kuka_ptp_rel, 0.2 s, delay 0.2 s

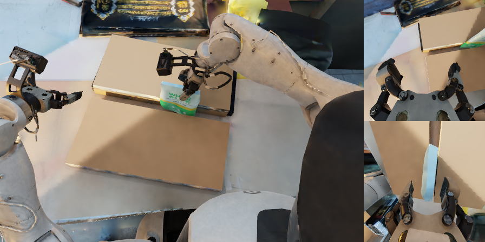R joints 17 -92 -12 -49 21 -28 74, 481 90 204, -7 33 -94, 97 -18 -14, 70. L joints 77 -49 -124 -107 24 -29 -80, 457 454 268, 77 -28 -58, -36 -93 -3, 120. Camera 100 194 868, 37 -13 -92, -6 -99 11

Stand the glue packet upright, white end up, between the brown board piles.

R: PTP_REL {A1 4.66, A2 0.13, A3 -2.15, A4 0.62, A5 5.89, A6 -0.95, A7 1.83}
R: GRIP(70.4)
